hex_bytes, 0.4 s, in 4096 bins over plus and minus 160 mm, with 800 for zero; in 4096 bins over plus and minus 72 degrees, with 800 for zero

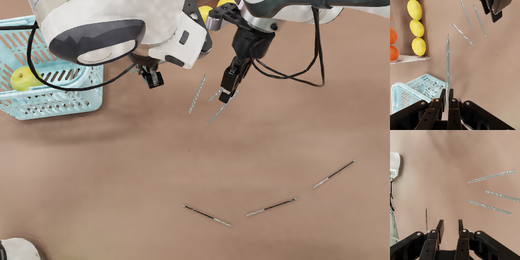R -12 714 402, -40 81 -42, 37 56 74, 28. L -177 582 399, -29 92 25, 33 34 -88, 10. Camera 851, -11 91 40, 99 12 0

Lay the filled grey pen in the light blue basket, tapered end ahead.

88D8489016C983DBCAAA64713CDA546707A0437FF4
